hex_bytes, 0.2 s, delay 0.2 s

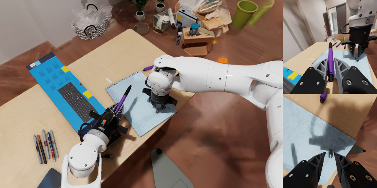R 74 728 375, 1 100 0, 90 -1 -43, 28. L -84 633 336, 36 27 90, 90 18 -41, 14. Camera 763, 0 85 53, 100 0 0

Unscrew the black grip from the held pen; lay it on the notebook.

8925EB62E84484D801A86800800800800800800FFF
